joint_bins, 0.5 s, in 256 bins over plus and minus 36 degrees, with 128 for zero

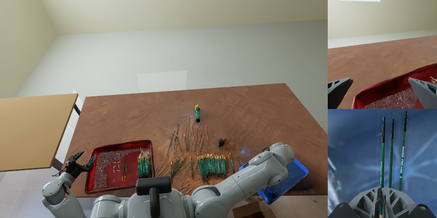R joints -135 27 58 -59 91 22 40, 207 -729 48, -7 -19 -98, 10 -98 18, 4. L joints 106 -70 -148 -118 -11 38 -73, 357 409 217, 89 -35 -28, -37 -93 -1, 79. Camera -120 -42 1152, 65 -3 -76, -8 -100 -3

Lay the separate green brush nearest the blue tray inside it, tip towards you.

109 121 146 134 127 127 123 0 128 128 128 128 128 128 128 255
